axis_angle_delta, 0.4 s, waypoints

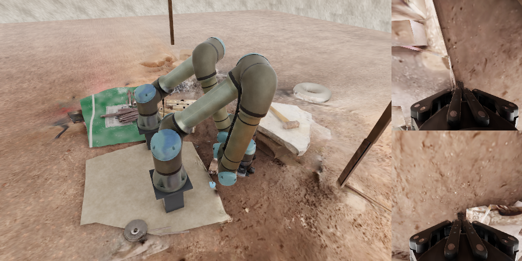R 426 -190 -174, 20 23 -95, -75 66 0, 0. L 469 -136 -177, -12 -18 -98, 76 -65 3, 0. Camera -105 -828 732, 29 74 -60, 93 -36 0

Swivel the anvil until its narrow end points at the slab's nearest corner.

right position: -1.0 0.5 0.0; rotation: 0.03 0.15 -0.99 1.8
left position: -0.9 0.5 0.1; rotation: 0.14 0.34 -0.93 1.8; gripper: 0.0
